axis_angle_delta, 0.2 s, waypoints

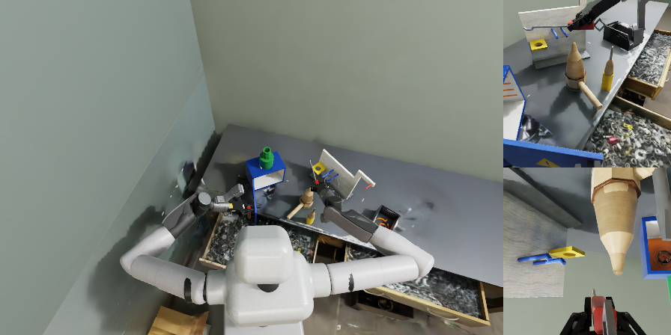R 483 -296 213, 82 1 -58, -1 100 0, 18. L 389 41 171, 15 -78 -61, -98 -19 0, 17. Camera -161 42 1340, 56 -2 -83, -6 -100 -2

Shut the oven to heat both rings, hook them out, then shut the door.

right position: 0.0 0.0 0.0; gripper: 0.0
left position: -0.1 -1.8 0.0; rotation: 0.00 -0.01 1.00 0.4; gripper: 0.0
